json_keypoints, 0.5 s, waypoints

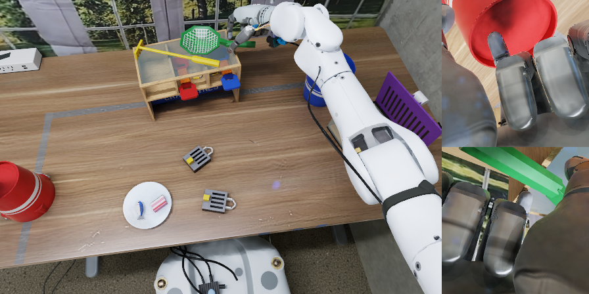R 798 -123 183, 7 24 -97, -99 16 -3, 41, tips -60 -136 234, -56 -187 236, -23 -143 136, -2 -144 133, 17 -150 125. L 418 506 162, 1 17 -98, 100 -7 0, 34, tips -79 142 219, -80 186 221, -45 148 126, -24 151 123, -4 157 116. Camera 158 3 772, 46 -6 -89, -15 -99 -1
{"right": {"points": [789.6, -152.7, 298.6, 828.1, -128.1, 183.6, 767.9, -118.6, 181.6], "thumb": [-60.3, -136.3, 234.4], "index": [-56.0, -186.9, 235.7], "middle": [-23.2, -142.5, 136.3], "ring": [-2.2, -144.2, 133.0], "little": [17.5, -150.2, 125.2]}, "left": {"points": [416.7, 485.2, 280.2, 444.8, 504.2, 162.0, 390.6, 507.8, 162.2], "thumb": [-79.2, 141.5, 219.4], "index": [-79.7, 186.1, 221.0], "middle": [-44.9, 148.0, 125.8], "ring": [-24.1, 150.6, 123.1], "little": [-4.4, 156.8, 115.8]}}

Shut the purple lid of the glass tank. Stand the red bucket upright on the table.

{"right": {"points": [787.8, -153.2, 344.6, 827.2, -129.1, 229.5, 765.2, -118.9, 227.6], "thumb": [-60.0, -136.8, 234.4], "index": [-55.8, -186.4, 235.6]}, "left": {"points": [416.6, 485.7, 280.5, 444.2, 504.6, 162.1, 390.6, 508.1, 162.4], "thumb": [-79.5, 141.2, 219.5], "index": [-79.9, 186.6, 221.1]}}
